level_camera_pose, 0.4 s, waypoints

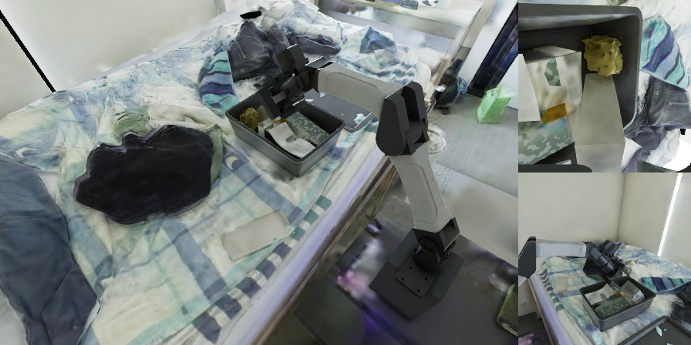R 75 553 811, -34 73 59, -49 -68 55, 74. Camera 722, -3 76 65, 100 4 0
R519638453466573559451432555074

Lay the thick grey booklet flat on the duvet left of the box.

R514648460468574559450434556074
